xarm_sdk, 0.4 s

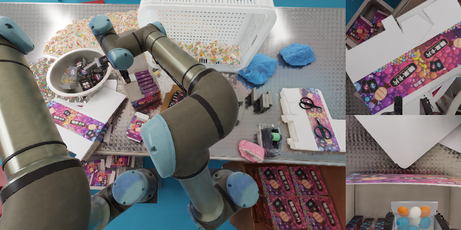R 516 296 159, 0 0 -100, 89 45 0, 41. L 291 575 339, 0 0 -100, 81 59 0, 20. Camera 34 38 852, 37 2 -93, 1 -100 -2
right.set_servo_cartesian([516.0, 296.0, 158.9, 179.9, 0.0, 117.1])
right.set_gripper_position(402)
left.set_servo_cartesian([291.4, 575.4, 338.7, -180.0, 0.0, 125.9])
left.set_gripper_position(194)

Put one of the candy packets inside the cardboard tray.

right.set_servo_cartesian([518.2, 301.2, 131.1, 179.8, 0.0, 116.0])
right.set_gripper_position(307)
left.set_servo_cartesian([291.3, 575.5, 338.8, -180.0, 0.0, 125.9])
left.set_gripper_position(189)
